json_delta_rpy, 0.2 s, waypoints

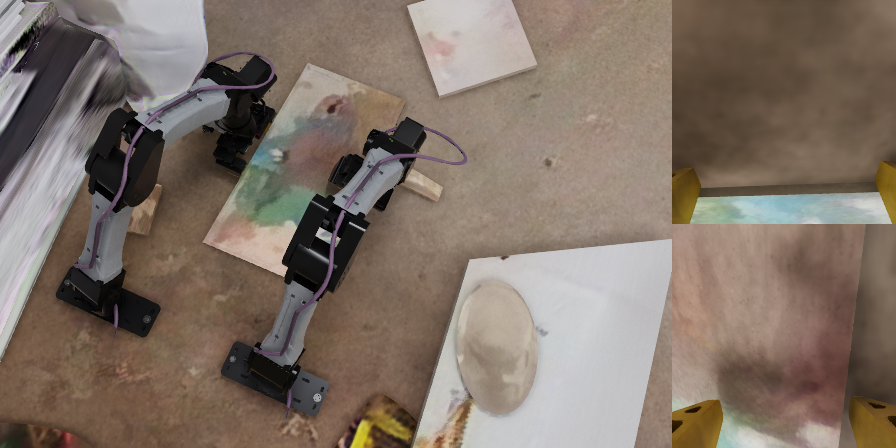R 404 -165 25, 0 37 -93, -1 -93 -37, 66. L 404 67 13, -1 -11 -99, 100 -5 -1, 94. Camera -55 -325 1353, 27 12 -96, 41 -91 0

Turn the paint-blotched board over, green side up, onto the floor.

{"right": {"position": {"x": 1.3, "y": 20.9, "z": 7.8}, "rotation": {"roll": -0.3, "pitch": 0.0, "yaw": 0.0}, "grip": 0.69}, "left": {"position": {"x": -1.7, "y": -25.1, "z": 6.7}, "rotation": {"roll": -6.0, "pitch": -0.4, "yaw": -2.4}, "grip": 1.00}}
